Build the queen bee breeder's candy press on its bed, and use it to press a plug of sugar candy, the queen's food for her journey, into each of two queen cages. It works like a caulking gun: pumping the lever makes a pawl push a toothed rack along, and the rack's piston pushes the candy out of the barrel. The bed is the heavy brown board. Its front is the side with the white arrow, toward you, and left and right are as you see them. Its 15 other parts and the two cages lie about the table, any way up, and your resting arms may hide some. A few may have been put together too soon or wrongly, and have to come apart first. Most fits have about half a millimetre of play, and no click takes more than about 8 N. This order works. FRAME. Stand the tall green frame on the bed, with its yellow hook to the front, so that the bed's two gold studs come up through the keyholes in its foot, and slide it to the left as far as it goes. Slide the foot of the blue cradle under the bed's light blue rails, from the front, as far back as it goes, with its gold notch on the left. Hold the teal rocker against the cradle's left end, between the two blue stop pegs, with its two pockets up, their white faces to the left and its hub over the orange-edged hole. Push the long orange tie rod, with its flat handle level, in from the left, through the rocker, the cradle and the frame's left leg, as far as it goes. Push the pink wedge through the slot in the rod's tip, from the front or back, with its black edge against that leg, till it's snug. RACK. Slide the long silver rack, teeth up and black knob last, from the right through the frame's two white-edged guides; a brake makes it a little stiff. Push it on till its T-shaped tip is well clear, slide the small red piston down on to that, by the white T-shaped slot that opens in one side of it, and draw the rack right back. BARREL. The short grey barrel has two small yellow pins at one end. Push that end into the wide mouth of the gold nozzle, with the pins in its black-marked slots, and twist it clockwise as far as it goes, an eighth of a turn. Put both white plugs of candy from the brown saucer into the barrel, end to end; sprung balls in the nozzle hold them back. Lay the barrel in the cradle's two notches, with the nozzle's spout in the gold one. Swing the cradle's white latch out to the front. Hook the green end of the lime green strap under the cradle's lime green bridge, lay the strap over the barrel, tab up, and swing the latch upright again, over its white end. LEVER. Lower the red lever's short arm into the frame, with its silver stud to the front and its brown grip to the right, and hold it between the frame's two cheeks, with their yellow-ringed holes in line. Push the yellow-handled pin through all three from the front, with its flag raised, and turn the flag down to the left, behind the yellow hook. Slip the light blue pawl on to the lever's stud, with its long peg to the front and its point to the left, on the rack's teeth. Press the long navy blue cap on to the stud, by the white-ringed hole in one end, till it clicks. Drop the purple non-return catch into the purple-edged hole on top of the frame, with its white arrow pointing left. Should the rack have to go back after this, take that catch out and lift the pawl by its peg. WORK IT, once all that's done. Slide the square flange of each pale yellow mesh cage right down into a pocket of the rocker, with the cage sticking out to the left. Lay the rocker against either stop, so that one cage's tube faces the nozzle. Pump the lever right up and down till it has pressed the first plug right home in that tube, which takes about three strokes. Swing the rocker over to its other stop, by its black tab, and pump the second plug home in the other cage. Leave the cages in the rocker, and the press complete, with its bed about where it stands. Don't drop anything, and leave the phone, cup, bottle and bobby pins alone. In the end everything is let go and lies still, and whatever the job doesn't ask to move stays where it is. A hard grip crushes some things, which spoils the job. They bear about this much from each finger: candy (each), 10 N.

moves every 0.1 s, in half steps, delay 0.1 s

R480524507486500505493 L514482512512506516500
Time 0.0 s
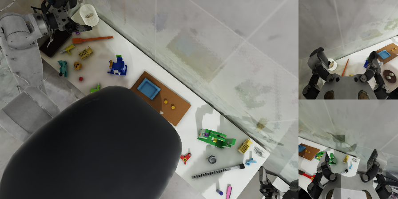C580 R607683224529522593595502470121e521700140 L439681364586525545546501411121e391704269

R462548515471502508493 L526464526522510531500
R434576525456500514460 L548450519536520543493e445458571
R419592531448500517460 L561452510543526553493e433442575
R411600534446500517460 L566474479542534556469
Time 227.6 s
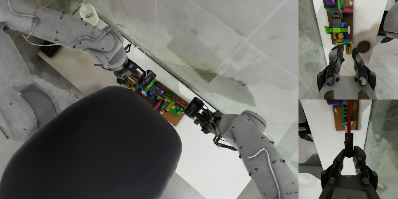C580 R549706266478596520561497579023e566598192 L481711303527594479440500420025e392619325

R491450511477496465490
R488452514477496465490
R483452514475498466490
R480454517475498466490
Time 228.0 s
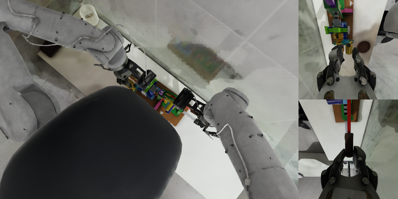C580 R547697268502600502560497580023e550586204 L481711303527594479440500420025e392619325

R480458520475496466490e420486563
R481464518479496471490e435498554
R481472518482498476490
R491486511492498486490
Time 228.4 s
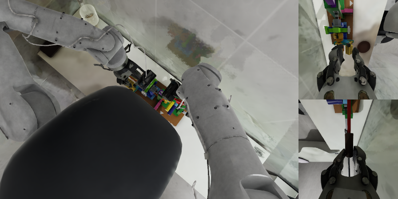C580 R543689271524596485559498581023e535583215 L481711303527594479440500420025e392619325

R497496507
R508512494508500511490
R518524487518500524490
R520536480523502532490
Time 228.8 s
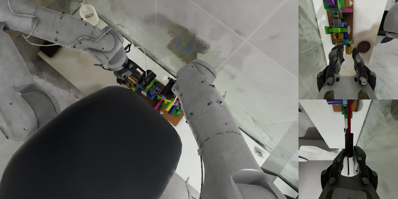C580 R543689271523597488558497582023e535583215 L481711303527594479440500420025e392619325

R520540480525502534490
R516542481523502535490
R513546483523502535490
R509548486523502535490e597560430
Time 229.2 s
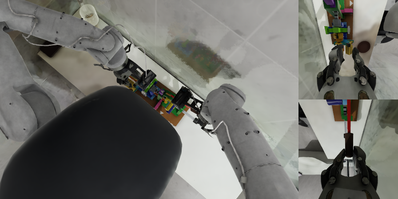C580 R547697268500600505558496581023e553588202 L481711303527594479440500420025e392619325

R508550487524502537490e593572428
R505552489524502537490
R501550492523504535490
R498544494519502530490
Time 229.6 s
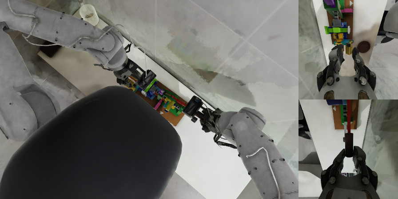C580 R549707267476594523559495580023e569601189 L481711303527594479440500420025e392619325

R496538495517502527490
R498522497509502516490
R498508497
hold
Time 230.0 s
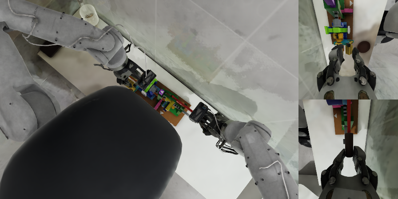C580 R549713266463587532561496579023e576610183 L481711303527594479440500420025e392619325

hold
R499484498492500489490
R499466498481500477490
R498452504477498468490
R497450507477496465490
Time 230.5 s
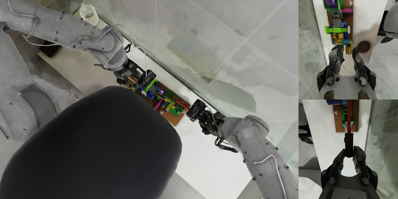C580 R549709266472593524561498579023e571604187 L481711303527594479440500420025e392619325

R494450509477496465490
R490450510477498465490
R488452514477498465490
R486452515477498465490e421462564
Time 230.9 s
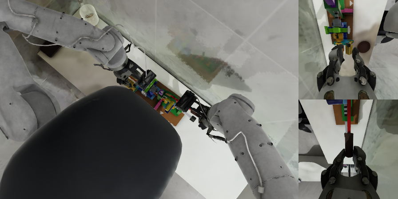C580 R547699267496600507560497580023e557590200 L481711303527594479440500420025e392619325

R483456517475498466490e419472566
R480458520475498466490
R481464518481496470490
R483470517484496474490
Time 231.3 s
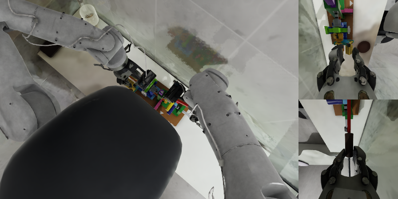C580 R544691270519598489560497580023e541584213 L481711303527594479440500420025e392619325

R490484510491498487490
R496494505
R508510494508500511490
R518524487516500523490
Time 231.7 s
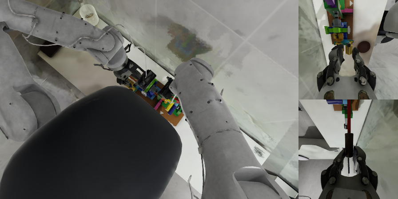C580 R542688272526595485558497581023e536584216 L481710303527594479440500420025e392619325

R520536480522502531490
R520540480525502534490
R519544482523504535490e601540428
R516546484523504535490e598554427
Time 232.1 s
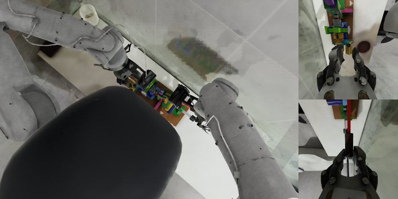C580 R546695269506600501558496581023e551587205 L481710303527594479440500420025e392619325

R509548486526502536490
R508548487526502536490
R505550489523502535490
R503550493523502535490
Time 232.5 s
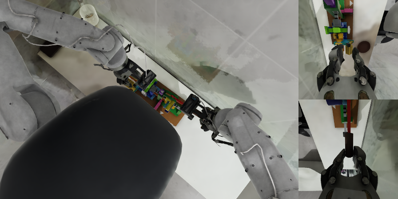C580 R549704267482596519559495581023e568599190 L481710303527594479440500420025e392619325

R499544496519502530490
R499538496516502526490
R498522497509502516490
R495510496500502507490
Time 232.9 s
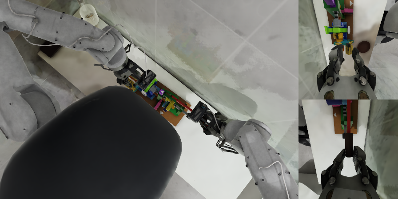C580 R550712267464588532560495580023e576612182 L481710303527594479440500420025e392619325

hold
hold
hold
hold
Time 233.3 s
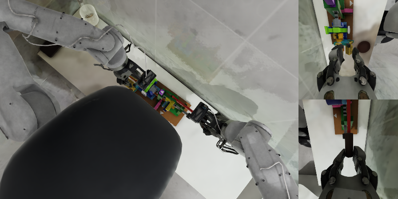C580 R550713267463587532561496579023e576612182 L481710303527594479440500420025e392619325

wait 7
R497484500492500489490
R497466500481500477490
R497452502477498468490
R496448505477498465490
R493448507477498465490
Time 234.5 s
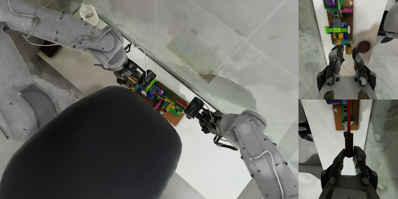C580 R549707266478596520561498579023e570602189 L481710303527594479440500420025e392619325

R491448511477496465490
R488450514477496465490
R484452516477498465490
R481454518475498466490
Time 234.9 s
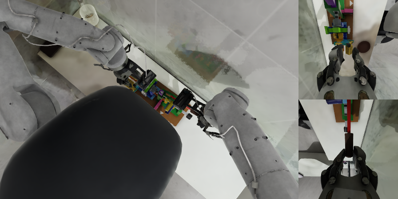C580 R547697268502600502560498580023e555589203 L481710303527594479440500420025e392619325

R481456521474498464490e420482570
R481462521481498470490e433492561
R481472518484498474490
R491484511492498486490
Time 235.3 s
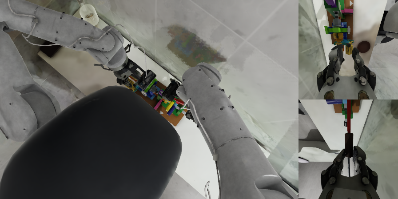C580 R543689271524596485559498581023e540585215 L481710303527594479440500420025e392619325

R496494508
R500496503
hold
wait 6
L504514495
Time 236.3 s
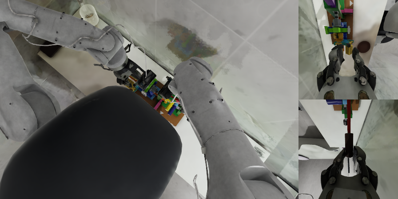C580 R542687272528595484558497581023e536585218 L481710303527594479440500420025e392619326

L507526493
L505532489
L503530490
L510516503
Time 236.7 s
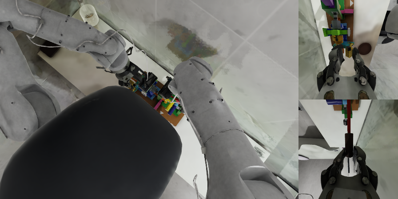C580 R542687272528595484558497581023e536585218 L482715302528594480440501420025e395620327

L514502517
L519492523
L521490526
L524492530e509508506
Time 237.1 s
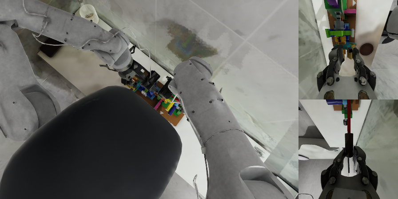C580 R542687272528595484558497581023e536585218 L485715305527594479439500420025e398620328

L522494531e509510506
L521498529
L523500528
L521502526
